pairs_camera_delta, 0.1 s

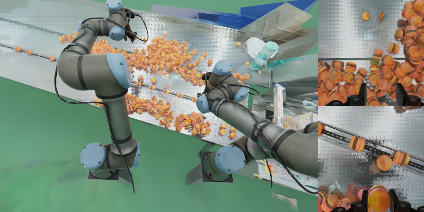R 279 -20 1047, 0 47 88, 100 -4 3, 32. L -194 -433 1148, 9 19 98, 95 28 -14, 43. Camera 999, 1 -47 -88

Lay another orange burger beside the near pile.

R: position x=+62 y=+35 z=-19 rotation rx=+0.4 ry=+5.0 rz=+10.0 grip=-32 | L: position x=+0 y=+0 z=+0 grip=+1
